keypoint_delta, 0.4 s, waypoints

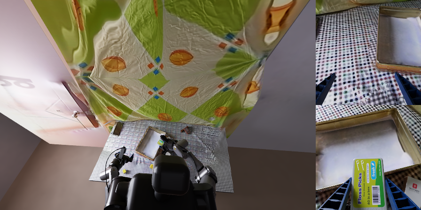R 47 1236 513, -51 77 39, 61 0 79, 55. L -267 1213 419, 26 59 77, 95 -2 -31, 101. Camera 1338, 0 78 63, 100 -1 0

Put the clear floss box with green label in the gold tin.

R442516526509501511490500487
